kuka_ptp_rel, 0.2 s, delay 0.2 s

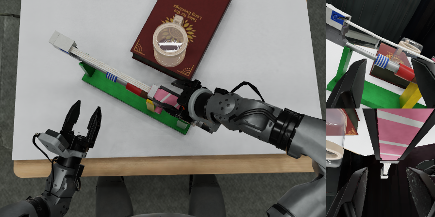R joints -78 -64 86 -18 -94 -24 0, 295 -32 194, 38 59 -71, -85 52 -2, 45. L joints -18 57 -85 6 -76 -71 3, 279 147 160, 93 -36 11, -37 -83 41, 52. Camera 125 -11 952, 18 -1 -98, -4 -100 0

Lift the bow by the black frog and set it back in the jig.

R: PTP_REL {A1 -0.43, A2 -1.77, A3 -0.26, A4 -1.09, A5 0.20, A6 -0.34, A7 -0.79}
R: GRIP(44.5)
L: GRIP(51.3)
